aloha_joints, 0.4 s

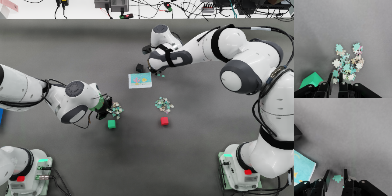R joints 30 44 7 -95 -6 134 12, 532 -131 16, -6 -3 -100, 48 -88 0, 30. L joints -36 10 -18 -156 -5 178 -111, 262 151 58, 8 -21 -97, 88 -44 17, 16. Camera -80 -29 1024, 40 -3 -92, -3 -100 2
[-0.621, 0.173, -0.315, -2.718, -0.085, 3.100, -1.944, 0.18, 0.516, 0.773, 0.119, -1.655, -0.113, 2.336, 0.208, 0.34]

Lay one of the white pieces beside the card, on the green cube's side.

[-0.595, 0.179, -0.336, -2.721, -0.087, 3.109, -1.894, 0.17, 0.518, 0.727, 0.126, -1.704, -0.117, 2.338, 0.233, 0.34]
